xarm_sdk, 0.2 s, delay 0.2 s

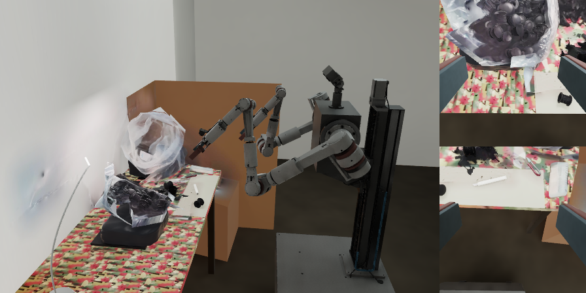R 503 -185 292, 65 0 -76, 1 -100 1, 78. L 677 260 353, 69 -1 -73, -1 -100 0, 78. Base. Head 0 46. Camera 370 1779 955, 12 -93 -34, -99 -12 0
right.set_servo_cartesian([502.7, -185.2, 292.0, 179.6, -40.4, 0.9])
right.set_gripper_position(850)
left.set_servo_cartesian([676.6, 259.8, 353.4, 179.8, -43.3, -0.3])
left.set_gripper_position(848)
base.move(0.0, 0.0, 0.0)
head.move(0.0, 45.7)

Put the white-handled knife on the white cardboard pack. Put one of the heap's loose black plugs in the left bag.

right.set_servo_cartesian([502.7, -185.3, 291.8, 179.6, -40.3, 1.0])
left.set_servo_cartesian([676.6, 259.6, 353.2, 179.8, -43.3, -0.3])
base.move(19.3, -3.4, 0.0)
